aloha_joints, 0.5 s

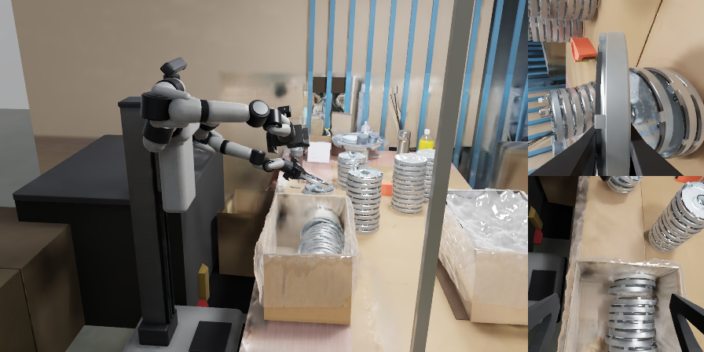R joints -69 81 -58 -116 44 5 -61, 415 -152 423, 13 70 -70, 98 0 18, 89. L joints 24 59 4 -130 -34 38 -15, 472 367 137, 84 24 -49, -45 -23 -87, 21. Camera 467 -1694 889, -9 94 -34, 100 9 0
[0.425, 1.035, 0.063, -2.275, -0.589, 0.664, -0.263, 0.23, -1.210, 1.415, -1.006, -2.021, 0.768, 0.091, -1.065, 0.99]

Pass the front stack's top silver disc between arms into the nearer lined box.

[0.394, 1.122, 0.215, -2.495, -0.305, 0.591, -0.573, 0.00, -1.210, 1.415, -1.006, -2.021, 0.768, 0.091, -1.065, 0.99]
